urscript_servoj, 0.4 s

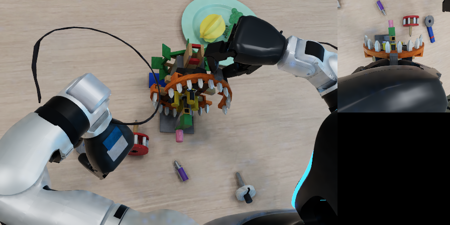R joints -74 -41 36 25 -28 -43 12, 336 -7 211, -11 34 -93, 11 94 33, 13, tips -32 76 131, -33 95 124, -59 42 53. L joints -66 77 -54 -9 112 -81 49, 201 250 122, 17 61 -78, -68 -50 -54, 14, tips 24 73 117, 24 95 119, 54 44 49. Camera 6 210 728, 41 -20 -89, -6 -98 19
servoj([-1.2976, -0.7167, 0.6227, 0.4383, -0.4972, -0.7493, 0.2122]) # right
rq_move(220) # right
set_thumb([-0.032, 0.076, 0.131]) # right
set_index([-0.033, 0.095, 0.124]) # right
set_middle([-0.059, 0.042, 0.053]) # right
servoj([-1.1580, 1.3374, -0.9412, -0.1583, 1.9462, -1.4083, 0.8573]) # left
rq_move(217) # left
set_thumb([0.024, 0.073, 0.117]) # left
set_index([0.024, 0.095, 0.119]) # left
set_middle([0.054, 0.044, 0.049]) # left

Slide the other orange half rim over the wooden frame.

servoj([-1.2931, -0.7097, 0.6311, 0.4018, -0.6775, -0.7265, 0.0936]) # right
rq_move(255) # right
servoj([-1.1844, 1.3406, -1.0398, -0.1236, 1.9571, -1.3659, 0.8896]) # left
rq_move(201) # left
set_thumb([0.023, 0.074, 0.117]) # left
set_index([0.023, 0.094, 0.119]) # left
